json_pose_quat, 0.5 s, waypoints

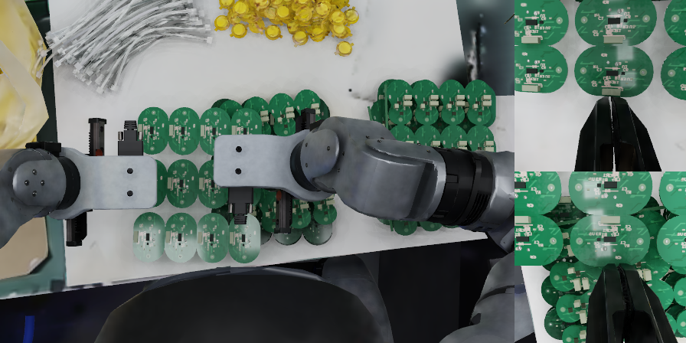R 192 -17 45, 3 40 -92, 100 -8 -1, 0. L 198 127 45, 10 -40 -91, -99 5 -13, 0. Camera 100 -2 726, 15 -1 -99, -6 -100 0
{"right": {"position": [0.192, -0.017, 0.045], "rotation": [0.142, -0.718, -0.665, -0.149], "gripper": 0.000}, "left": {"position": [0.198, 0.127, 0.045], "rotation": [0.102, 0.664, -0.717, 0.185], "gripper": 0.000}}

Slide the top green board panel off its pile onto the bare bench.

{"right": {"position": [0.189, 0.020, 0.045], "rotation": [0.147, -0.702, -0.681, -0.148]}, "left": {"position": [0.188, 0.155, 0.044], "rotation": [0.110, 0.669, -0.710, 0.193]}}
